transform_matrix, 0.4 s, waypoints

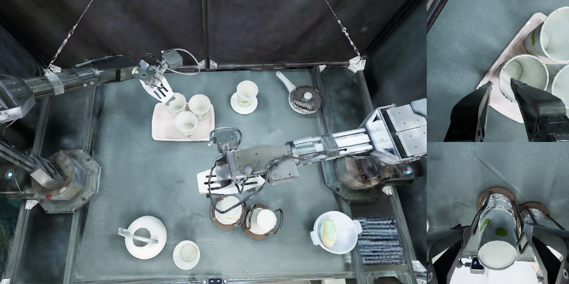R -73 -42 184, -1 -1 -100, 8 -100 1, 61. L 265 139 89, 15 -30 -94, -78 -62 8, 25. Camera -175 9 838, 34 -2 -94, -4 -100 1
right matrix: 0.996 0.085 -0.010 -0.073 0.085 -0.996 -0.007 -0.042 -0.011 0.006 -1.000 0.184; gripper: 0.061
left matrix: 0.606 -0.781 0.151 0.265 -0.723 -0.620 -0.304 0.139 0.331 0.075 -0.941 0.089; gripper: 0.025

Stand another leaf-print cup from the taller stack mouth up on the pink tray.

right matrix: 0.996 0.086 -0.010 -0.103 0.086 -0.996 -0.008 -0.044 -0.011 0.007 -1.000 0.176
left matrix: 0.358 -0.899 0.251 0.187 -0.778 -0.436 -0.452 0.118 0.516 -0.034 -0.856 0.131; gripper: 0.026
